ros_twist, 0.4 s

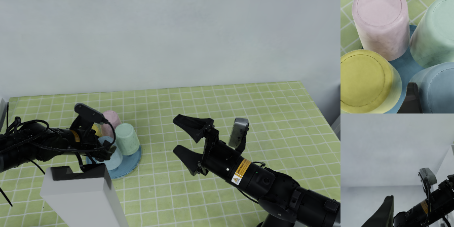R 177 -108 291, 67 74 -2, -3 -1 -100, 99. L 274 91 149, 46 -37 -80, -61 -79 1, 58. Camera -130 -55 727, 65 -7 -76, -10 -100 0

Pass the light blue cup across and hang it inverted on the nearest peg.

right_twist: {linear: {x: 0.000, y: 0.000, z: 0.000}, angular: {x: 0.00, y: 0.00, z: 0.00}}
right_gripper: {position: 0.100}
left_twist: {linear: {x: -0.001, y: -0.002, z: -0.018}, angular: {x: 0.00, y: 0.00, z: 0.00}}
left_gripper: {position: 0.045}
